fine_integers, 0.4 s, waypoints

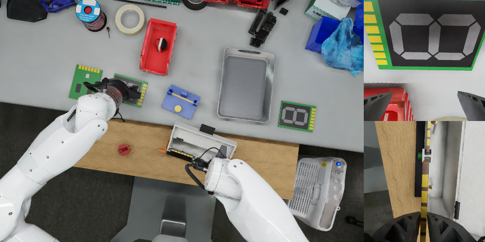R 336 -92 111, -2 0 -100, 99 -17 -2, 4. L 583 248 69, 50 -6 -86, 12 99 -1, 59. Camera 419 25 1004, 6 1 -100, 15 -99 0
33647,-9205,11071,-23942,-20188,196,443,58265,24829,6878,1518,26113,-487,5935

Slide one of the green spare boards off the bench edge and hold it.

34073,-9289,13515,-24041,-20217,35,0,58253,24819,6855,1533,26122,-487,6010
